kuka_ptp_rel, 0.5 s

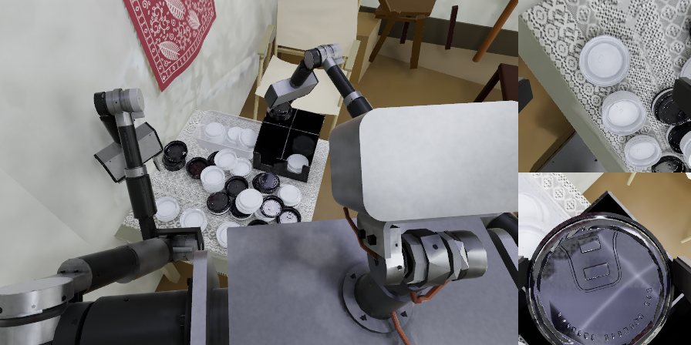R joints 166 -107 -101 -25 9 76 -4, 748 -16 188, 38 19 -90, 41 -91 -2, 79. L joints -119 -102 91 -111 15 138 -36, 472 412 198, 3 -2 -100, 65 -76 3, 82. Camera -70 126 965, 57 -5 -82, -8 -100 0

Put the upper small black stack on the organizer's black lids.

R: PTP_REL {A1 -2.50, A2 0.03, A3 -2.23, A4 0.39, A5 0.74, A6 -2.84, A7 0.58}
R: GRIP(74.4)
